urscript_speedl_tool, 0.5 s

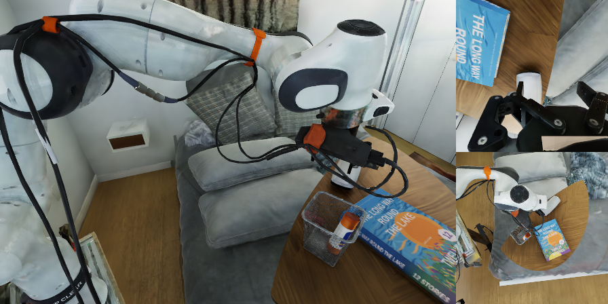R 266 358 474, 18 95 24, -79 0 61, 83. Camera 451, -1 55 84, 100 2 0

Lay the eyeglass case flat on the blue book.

speedl(in_tool([-0.020, -0.041, 0.024, -0.01, -0.01, -0.01]), a=5)
rq_move(0)
